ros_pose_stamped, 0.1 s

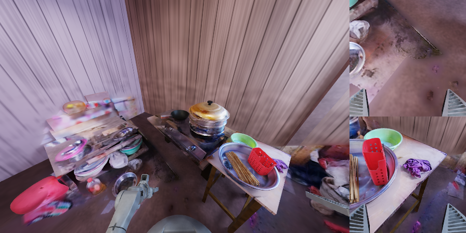R 222 -593 189, 71 -20 -68, -22 -97 6, 119. L 425 225 -185, 48 0 -88, 0 -100 0, 119. Base. Camera 48 26 674, 87 0 -50, 0 -100 -1
right_pose: {position: {x: 0.2215, y: -0.5932, z: 0.1889}, orientation: {x: 0.912, y: -0.089, z: 0.394, w: 0.072}}
right_gripper: {position: 0.1194}
left_pose: {position: {x: 0.4246, y: 0.2248, z: -0.1853}, orientation: {x: -0.969, y: 0.002, z: -0.249, w: 0.000}}
left_gripper: {position: 0.1191}
base: {forward: 0.0000, left: 0.0000, turn_left: 0.000}

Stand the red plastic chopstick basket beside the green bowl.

right_pose: {position: {x: 0.2213, y: -0.5935, z: 0.1887}, orientation: {x: 0.912, y: -0.089, z: 0.394, w: 0.072}}
right_gripper: {position: 0.1192}
left_pose: {position: {x: 0.4247, y: 0.2248, z: -0.1851}, orientation: {x: -0.968, y: 0.002, z: -0.249, w: 0.000}}
left_gripper: {position: 0.1199}
base: {forward: 0.0102, left: 0.0020, turn_left: 0.014}
